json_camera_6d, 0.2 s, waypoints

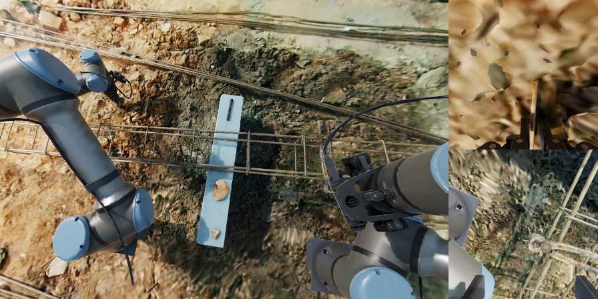R 301 101 424, 21 27 94, -26 -91 32, 87. L -610 -256 1068, -3 49 87, 84 48 -24, 13. Camera 689, -7 -31 -95
{"right": {"position": [0.301, 0.101, 0.424], "rotation": [-0.943, 0.311, 0.120, -0.259, -0.910, 0.322], "gripper": 0.087}, "left": {"position": [-0.610, -0.256, 1.068], "rotation": [0.534, -0.726, 0.432, 0.845, 0.477, -0.242], "gripper": 0.013}}

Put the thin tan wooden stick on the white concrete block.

{"right": {"position": [0.301, 0.101, 0.424], "rotation": [-0.943, 0.311, 0.119, -0.260, -0.910, 0.322], "gripper": 0.088}, "left": {"position": [-0.609, -0.255, 1.073], "rotation": [0.526, -0.729, 0.437, 0.849, 0.474, -0.233], "gripper": 0.014}}
